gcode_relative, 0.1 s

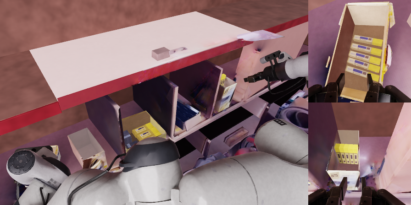R 453 -299 241, 77 -4 -64, -5 -100 0, 29. L 657 756 62, 49 -1 -87, -32 -93 -17, 44. Camera -31 690 875, 62 -47 -63, -61 -80 0

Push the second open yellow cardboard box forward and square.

T1 G91 G1 X0.0 Y0.0 Z0.0 A0.0 B0.0 C0.0 S29.6
T2 G91 G1 X-7.6 Y-8.1 Z0.8 A-1.4 B1.0 C2.8 S43.8
